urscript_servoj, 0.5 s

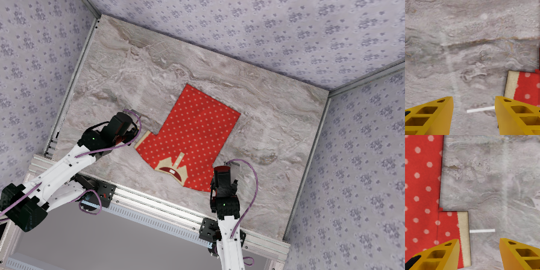R joints 24 75 44 -47 7 24, 233 -226 81, 25 -3 -97, -2 -100 3, 40. L joints -20 85 53 -38 -8 -6, 306 215 86, 35 2 -94, -21 -97 -10, 40. Camera 326 -96 996, 5 2 -100, 33 -94 0
servoj([0.4157, 1.3025, 0.7766, -0.8202, 0.1269, 0.4119]) # right
rq_move(145) # right
servoj([-0.3566, 1.4865, 0.9266, -0.6631, -0.1366, -0.1059]) # left
rq_move(145) # left

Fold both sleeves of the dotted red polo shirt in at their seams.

servoj([0.4420, 1.4309, 0.8660, -0.9840, 0.0098, 0.4476]) # right
rq_move(146) # right
servoj([-0.4117, 1.6480, 1.1040, -0.9223, -0.0428, -0.0968]) # left
